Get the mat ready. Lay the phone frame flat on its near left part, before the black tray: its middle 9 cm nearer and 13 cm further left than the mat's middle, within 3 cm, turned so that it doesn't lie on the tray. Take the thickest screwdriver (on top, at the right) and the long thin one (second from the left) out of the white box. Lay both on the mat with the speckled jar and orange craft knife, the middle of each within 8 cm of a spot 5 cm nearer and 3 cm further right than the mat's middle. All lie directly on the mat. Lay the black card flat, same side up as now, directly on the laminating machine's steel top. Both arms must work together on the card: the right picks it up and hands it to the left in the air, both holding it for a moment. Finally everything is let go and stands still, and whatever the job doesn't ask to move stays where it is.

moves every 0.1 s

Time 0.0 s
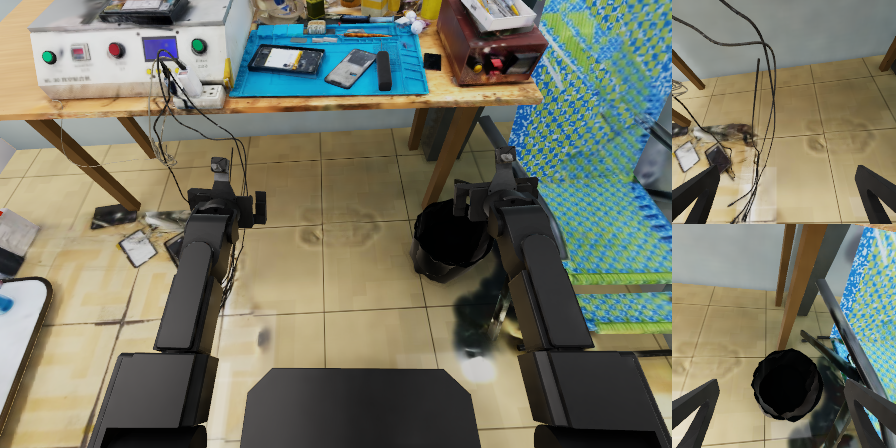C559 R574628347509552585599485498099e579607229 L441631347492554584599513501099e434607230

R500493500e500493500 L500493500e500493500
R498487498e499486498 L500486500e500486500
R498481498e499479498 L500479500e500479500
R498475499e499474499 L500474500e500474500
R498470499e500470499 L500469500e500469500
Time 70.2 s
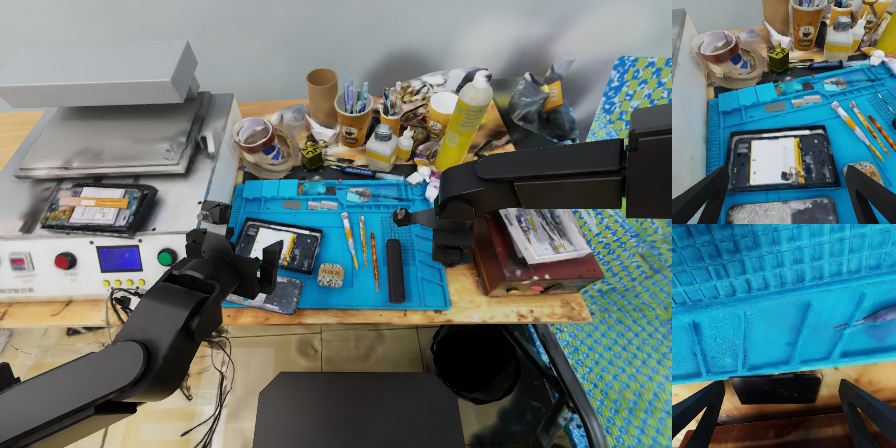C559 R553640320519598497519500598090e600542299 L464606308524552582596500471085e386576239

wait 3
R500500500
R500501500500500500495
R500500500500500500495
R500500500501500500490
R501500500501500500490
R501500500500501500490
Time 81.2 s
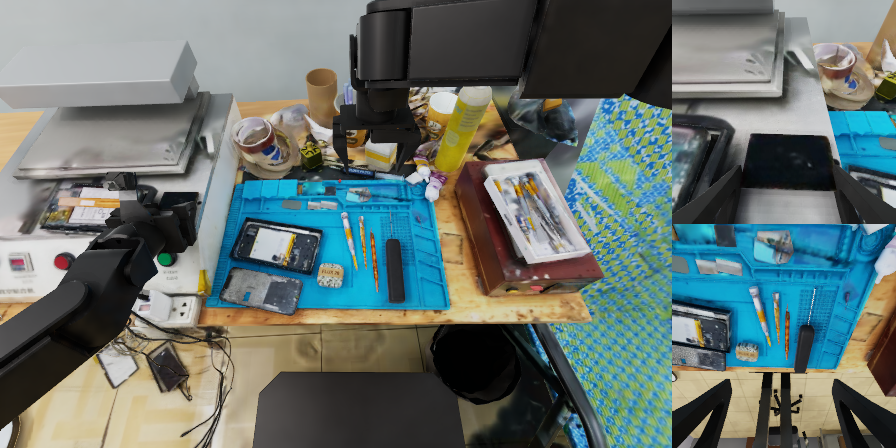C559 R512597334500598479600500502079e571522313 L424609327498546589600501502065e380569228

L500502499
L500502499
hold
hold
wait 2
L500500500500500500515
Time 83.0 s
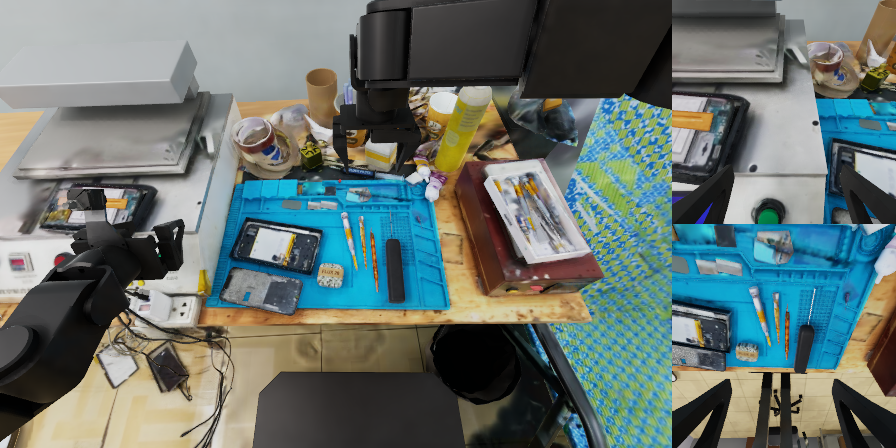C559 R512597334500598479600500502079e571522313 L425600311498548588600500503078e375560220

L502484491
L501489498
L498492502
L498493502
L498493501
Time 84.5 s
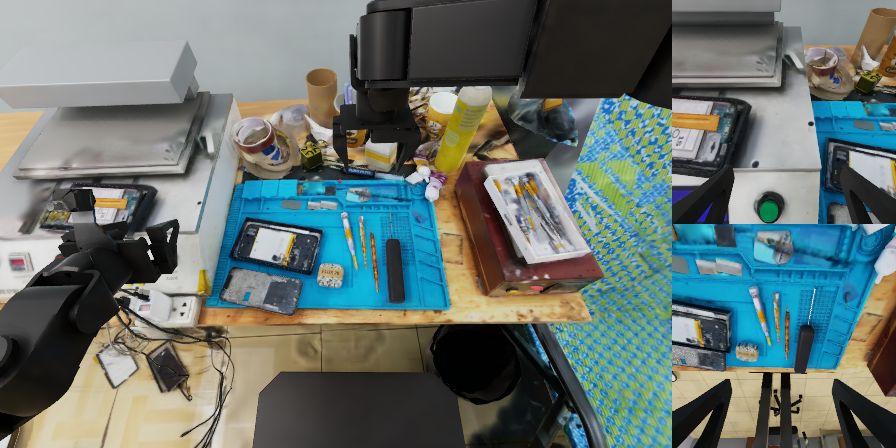C559 R512597334500598479600500502079e571522313 L425597310499547588600500502078e374558219

hold
hold
hold
hold
hold
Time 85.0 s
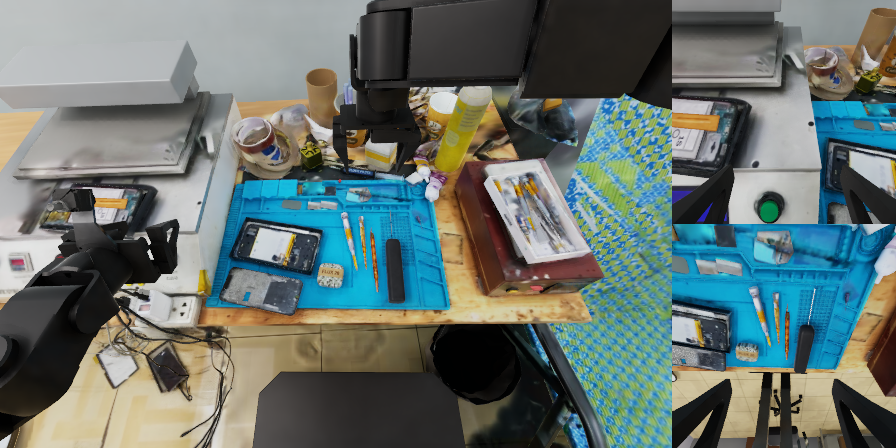C559 R512597334500598479600500502079e571522313 L425597310499547588600500502078e374558219

done
